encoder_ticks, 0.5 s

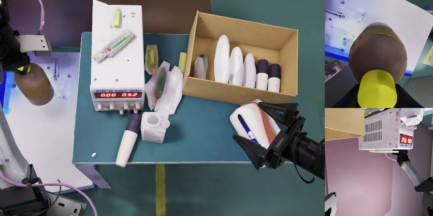R joints -18 85 52 -49 -71 99, 292 -161 204, 35 88 -31, -93 37 0, 89. L joints 33 130 88 -51 1 83, 330 446 -15, -5 -5 -100, -76 -65 7, 32. Camera 4 0 863, 36 4 -93, 31 -95 8
1838,3014,2645,1489,1236,3177,89,2429,3532,3044,1465,2059,2992,32

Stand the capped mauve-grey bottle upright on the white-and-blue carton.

1838,3014,2645,1490,1236,3177,90,2441,3719,3022,1744,2047,2988,22
